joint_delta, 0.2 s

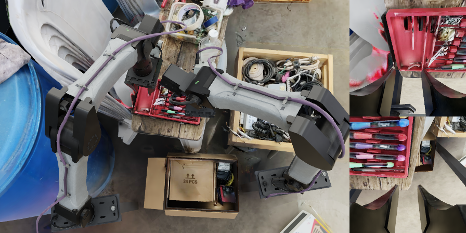R joints 48 104 75 -55 15 61, 236 -76 76, 27 -10 -96, -25 -97 3, 29. L joints -34 129 110 -69 -3 -11, 344 87 70, 6 3 -100, -39 -92 -5, 41. Camera -8 -6 881, 29 1 -96, -15 -99 -6

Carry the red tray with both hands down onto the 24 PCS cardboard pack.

R502518487517518518499 L514505489498489495501
